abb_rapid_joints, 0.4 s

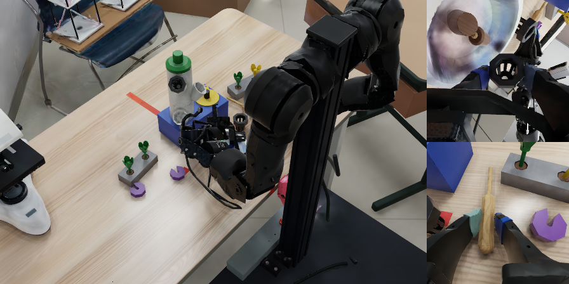R joints -7 21 -22 61 25 -5 21, 290 -174 20, 86 10 -51, 11 -99 -1, 16. L joints -10 -8 15 72 -73 25 65, 235 -13 72, 7 -79 -61, 50 -50 70, 40. Camera -372 735 1126, 45 -50 -74, -74 -67 0
T_ROB_R: MoveAbsJ [-6.8,20.5,-22.3,60.9,25.0,-5.2,20.8], vmax, fine, tool0;
T_ROB_R: g_MoveTo 16.4;
T_ROB_L: MoveAbsJ [-10.3,-7.5,14.7,71.6,-72.7,25.4,65.2], vmax, fine, tool0;
T_ROB_L: g_MoveTo 39.8;

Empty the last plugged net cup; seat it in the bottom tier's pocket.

T_ROB_R: MoveAbsJ [-5.3,19.6,-22.8,57.4,24.9,-4.3,22.5], vmax, fine, tool0;
T_ROB_R: g_MoveTo 0.0;
T_ROB_L: g_MoveTo 0.0;
